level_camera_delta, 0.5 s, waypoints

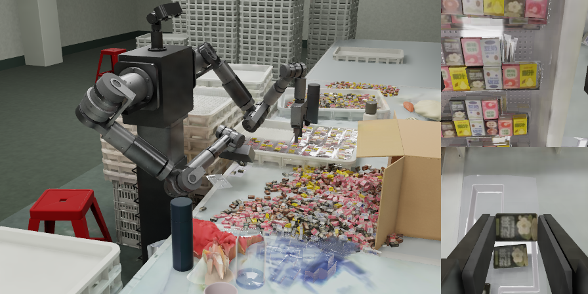R 94 810 2025, 30 68 67, 91 0 -40, 24. L 343 720 2104, 1 100 -3, -33 -3 -94, 80. Camera 857, 0 34 94, 100 0 0

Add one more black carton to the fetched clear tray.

R499515508500498500496 L500500500500500500500
